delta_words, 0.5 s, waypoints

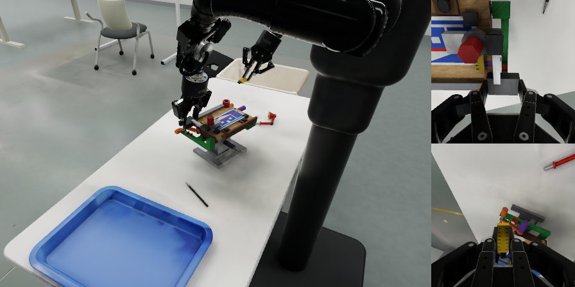R 120 464 1032, -49 84 -23, 80 33 -50, 17. L -80 513 813, -17 97 16, -71 -1 -70, 50. Camera 677, 0 60 80, 100 -1 0

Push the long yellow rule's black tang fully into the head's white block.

R right 0 close 17 L right 7 down 1 away 6 tipaway 0 close 43
